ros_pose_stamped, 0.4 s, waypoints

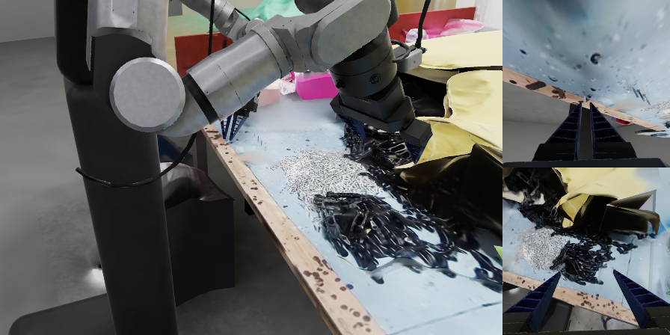R 349 -306 216, 56 17 -81, 28 -96 0, 103. L 249 214 19, -34 -28 -90, 65 -76 -1, 17. Camera -117 -840 556, 33 80 -50, 93 -38 0
right_pose: {position: {x: 0.3485, y: -0.3063, z: 0.2156}, orientation: {x: -0.943, y: -0.135, z: -0.301, w: 0.045}}
right_gripper: {position: 0.1034}
left_pose: {position: {x: 0.2485, y: 0.2138, z: 0.0187}, orientation: {x: 0.914, y: 0.338, z: -0.212, w: 0.075}}
left_gripper: {position: 0.0174}

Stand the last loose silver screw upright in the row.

left_pose: {position: {x: 0.2475, y: 0.2148, z: 0.0107}, orientation: {x: 0.915, y: 0.337, z: -0.212, w: 0.073}}
left_gripper: {position: 0.0180}
